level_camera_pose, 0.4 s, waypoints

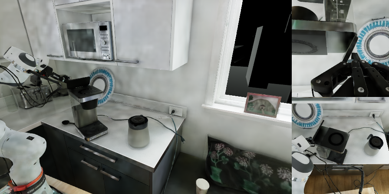R -576 292 1054, 49 66 58, -74 -4 67, 0. Camera 693, -1 37 93, 100 1 0
R356573513549566558426496567000

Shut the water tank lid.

R363579509549567556424500565000
